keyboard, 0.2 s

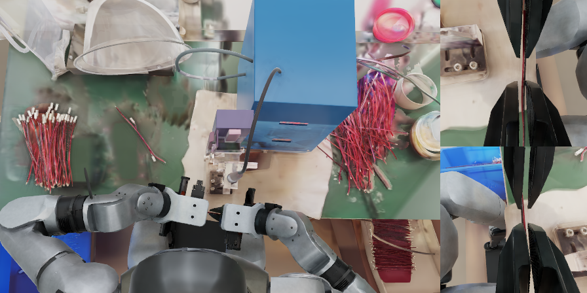R 34 803 -41, -79 60 12, 16 1 99, 2. L 0 806 -35, 60 79 -12, -18 -1 -98, 5. Camera 855, 6 99 12, 100 -6 0

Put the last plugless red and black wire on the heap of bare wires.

R> x2 L> d1 z9
